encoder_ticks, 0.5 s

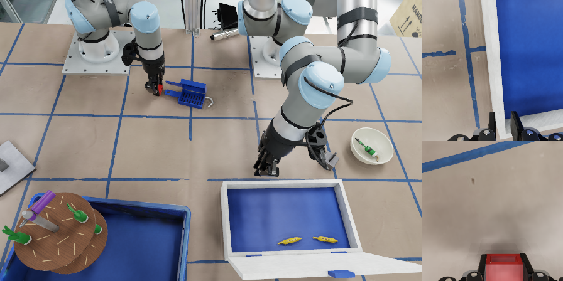R joints 116 -98 149 -142 -90 131, 202 -124 20, 0 0 -100, -97 26 0, 39. L joints -90 -104 -104 -53 79 -86, 583 183 152, 13 -17 -98, 99 -8 15, 20. Camera 878 10 813, -50 6 -86, 2 100 6
3372,930,3748,436,1025,3536,39,1023,865,862,1445,2946,1064,20

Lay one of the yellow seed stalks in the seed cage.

3372,930,3748,436,1025,3536,0,1140,704,1062,1424,3021,1126,20
